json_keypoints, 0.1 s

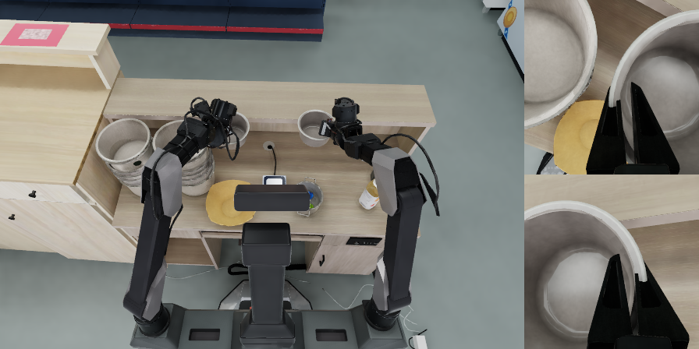R 535 -234 319, 81 2 -58, -9 -98 -17, 8. L 502 158 326, 64 12 -76, 36 -92 16, 5. Camera -154 16 1130, 52 -1 -85, -2 -100 0
{"right": {"points": [437.6, -236.8, 388.6, 536.6, -220.1, 321.4, 534.0, -247.8, 316.6]}, "left": {"points": [424.3, 144.3, 416.6, 506.2, 146.5, 328.0, 497.2, 169.8, 323.9]}}

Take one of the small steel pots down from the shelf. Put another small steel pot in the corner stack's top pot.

{"right": {"points": [424.7, -218.7, 390.7, 524.9, -203.0, 325.7, 523.7, -222.7, 322.3]}, "left": {"points": [422.1, 166.3, 436.9, 503.3, 170.7, 348.1, 496.1, 189.1, 344.7]}}
